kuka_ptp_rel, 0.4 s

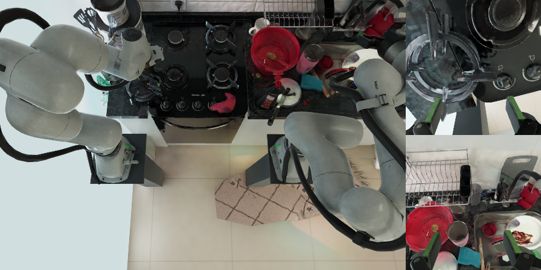R joints -7 -70 -42 -173 -11 158 -32, 352 -612 439, 84 0 -55, 0 -100 -1, 90. L joints -11 -9 -18 -164 -5 155 -3, 316 251 134, -1 1 -100, -32 -95 -1, 91. Camera -249 9 1227, 27 -1 -96, 0 -100 1

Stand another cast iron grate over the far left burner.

L: PTP_REL {A1 0.29, A2 -0.01, A3 -0.27, A4 0.01, A5 -0.13, A6 0.03, A7 0.14}
L: GRIP(90.7)
